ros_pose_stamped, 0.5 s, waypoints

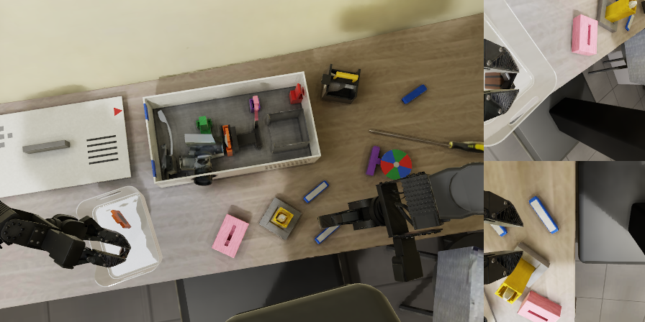R 195 -150 82, -2 44 -90, -2 90 44, 33. L 201 289 95, -32 -55 -77, -86 50 0, 23. Camera 202 34 990, 16 -3 -99, -16 -99 0
right_pose: {position: {x: 0.1950, y: -0.1502, z: 0.0822}, orientation: {x: 0.011, y: -0.974, z: -0.228, w: 0.009}}
right_gripper: {position: 0.0326}
left_pose: {position: {x: 0.2009, y: 0.2890, z: 0.0953}, orientation: {x: 0.468, y: -0.815, z: 0.169, w: 0.295}}
left_gripper: {position: 0.0229}

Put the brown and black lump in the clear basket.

right_pose: {position: {x: 0.2003, y: -0.1692, z: 0.0720}, orientation: {x: -0.119, y: -0.955, z: -0.240, w: 0.126}}
right_gripper: {position: 0.0318}
left_pose: {position: {x: 0.2024, y: 0.2886, z: 0.0964}, orientation: {x: 0.468, y: -0.815, z: 0.173, w: 0.294}}
left_gripper: {position: 0.0000}
